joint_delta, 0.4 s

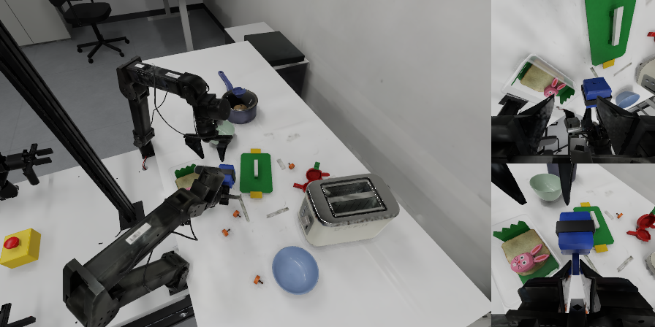R joints 33 54 43 -36 -9 -22, 220 -132 109, 46 50 -73, 82 -56 13, 12. L joints -49 104 105 -76 14 -98, 226 -20 158, -3 -35 -94, 75 -63 21, 75. Camera 123 -568 798, 24 58 -78, 92 -39 0

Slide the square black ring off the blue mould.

R590510494548563547488 L528495488520545478501
